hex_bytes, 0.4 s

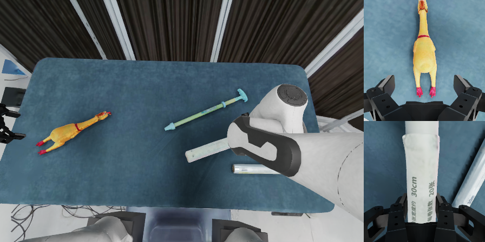R 242 727 235, -3 100 1, 33 2 -94, 36. L -579 642 249, 30 94 16, 49 0 -87, 85. Camera 844, -1 92 38, 100 1 0

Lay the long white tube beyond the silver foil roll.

A6482E80A7F380D9A9FEF800800800800800800000
